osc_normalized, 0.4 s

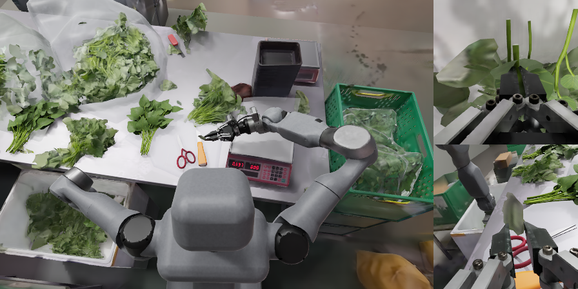R 432 45 172, -18 95 -26, 98 15 -14, 17. L 196 643 -369, 4 17 -98, -97 26 0, 4. Camera -86 -6 1095, 47 1 -88, 2 -100 0

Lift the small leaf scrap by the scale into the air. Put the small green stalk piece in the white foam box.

[0.000, 0.000, 0.000, 0.000, 0.000, 0.000, 0.68, -0.002, -0.003, -0.028, 0.000, -0.001, 0.005, 1.00]
